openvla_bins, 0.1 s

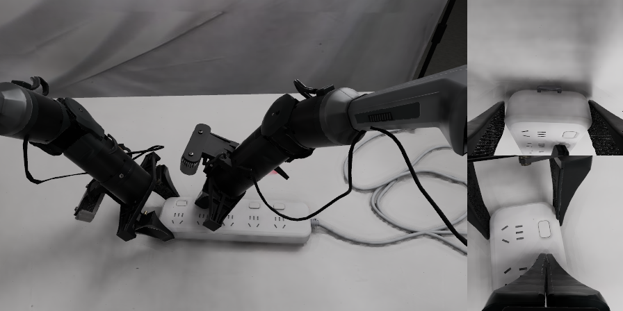R -52 77 542, -56 51 65, 22 -67 71, 0. L -112 101 548, 54 64 55, 4 -67 74, 73. Camera 465, -2 -73 -68

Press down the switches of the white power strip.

127 118 121 128 128 128 0 128 128 128 128 128 128 82
